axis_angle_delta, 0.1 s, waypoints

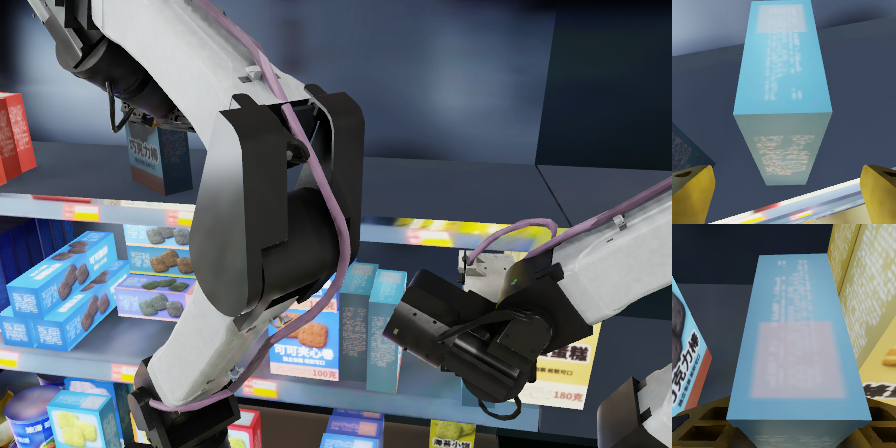R 184 -75 113, 92 -5 -40, -2 -100 6, 34. L 188 242 359, 84 -22 -50, -27 -96 -1, 74. Camera -401 4 487, 91 15 -38, 16 -99 0

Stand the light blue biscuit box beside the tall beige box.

right position: 0.3 0.7 -0.2; rotation: 0.87 0.24 0.43 3.6; gripper: 2.3
left position: 0.0 0.0 0.0; rotation: 0.44 -0.23 0.87 0.1; gripper: 7.5
